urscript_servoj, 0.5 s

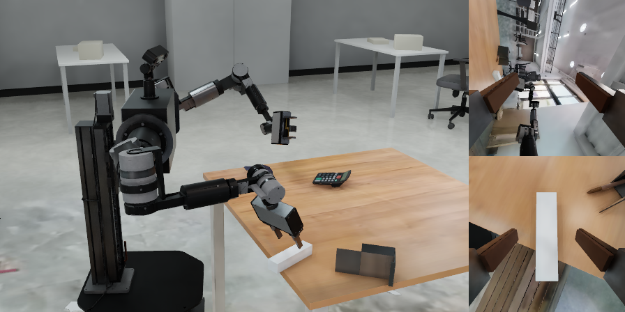R joints 23 16 -21 -98 106 62 -20, 548 -566 82, 37 32 -87, 66 -75 0, 74. L joints -22 71 51 -93 83 60 66, 642 45 254, 31 -90 29, 8 33 94, 74. Torso joints 424. Base. Head -14 36. Camera 335 -1923 851, 3 94 -34, 100 -3 0
servoj([0.3995, 0.2774, -0.3640, -1.7140, 1.8520, 1.0898, -0.3561]) # right
rq_move(0) # right
servoj([-0.3809, 1.2379, 0.8842, -1.6279, 1.4433, 1.0485, 1.1525]) # left
rq_move(0) # left
set_torso([0.424])
set_base([0.000, 0.000, 0.0000])
set_head([-0.2437, 0.6274])

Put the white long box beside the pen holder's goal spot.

servoj([0.3790, 0.2773, -0.3686, -1.7224, 1.8419, 1.0510, -0.3558]) # right
set_base([0.000, 0.000, 0.0002])
set_head([-0.2423, 0.6262])
